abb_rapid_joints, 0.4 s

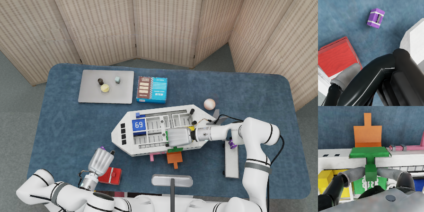R joints 81 -76 -21 -80 -114 63 1, 307 -28 151, -1 7 -100, -15 99 7, 17, tips 3 100 118, -8 118 144, -14 80 85, -30 80 74, -46 82 67. L joints -19 -81 34 -106 88 105 60, 225 286 133, 23 -13 -97, 85 -47 26, 34, tips 9 94 125, 27 125 145, 22 86 74, 40 82 70, 57 84 61. Camera -16 50 1337, 40 0 -92, 3 -100 1
T_ROB_R: MoveAbsJ [80.8,-75.8,-20.7,-79.6,-113.8,62.6,0.9], vmax, fine, tool0;
T_ROB_R: g_MoveTo 16.8;
T_ROB_R: Set_thumb [3.1,99.6,118.3];
T_ROB_R: Set_index [-7.6,118.0,144.0];
T_ROB_R: Set_middle [-13.5,80.4,85.3];
T_ROB_R: Set_ring [-29.9,80.4,74.1];
T_ROB_R: Set_little [-46.5,82.0,66.7];
T_ROB_L: MoveAbsJ [-19.1,-80.7,34.3,-105.9,87.9,104.7,60.2], vmax, fine, tool0;
T_ROB_L: g_MoveTo 34.3;
T_ROB_L: Set_thumb [8.5,94.1,125.2];
T_ROB_L: Set_index [27.4,124.7,145.5];
T_ROB_L: Set_middle [21.6,86.2,73.6];
T_ROB_L: Set_ring [40.4,81.8,69.6];
T_ROB_L: Set_little [56.8,83.6,61.4];

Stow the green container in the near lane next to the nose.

T_ROB_R: MoveAbsJ [81.2,-76.8,-20.9,-76.5,-114.2,63.6,3.3], vmax, fine, tool0;
T_ROB_R: g_MoveTo 0.0;
T_ROB_R: Set_thumb [3.1,99.6,118.4];
T_ROB_R: Set_index [-7.6,117.8,144.0];
T_ROB_L: g_MoveTo 39.4;
T_ROB_L: Set_thumb [8.4,94.7,124.4];
T_ROB_L: Set_index [27.4,124.6,145.4];
T_ROB_L: Set_ring [40.4,81.7,69.7];
T_ROB_L: Set_little [56.8,83.6,61.5];
